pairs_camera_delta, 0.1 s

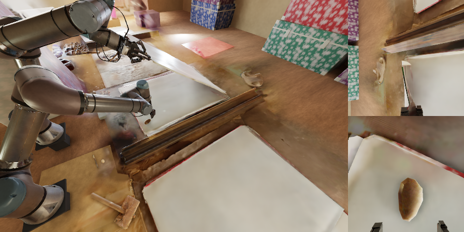R -208 -5 1039, -1 65 76, -84 -42 35, 65. L -153 -340 725, 72 10 68, -52 72 45, 10. Camera 845, 1 -65 -76

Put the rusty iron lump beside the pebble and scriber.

R: position x=-1 y=+2 z=+0 rotation rx=-0.1 ry=+0.0 rz=+0.0 grip=-1 | L: position x=+0 y=+0 z=+0 rotation rx=+0.0 ry=+0.0 rz=-0.1 grip=-10
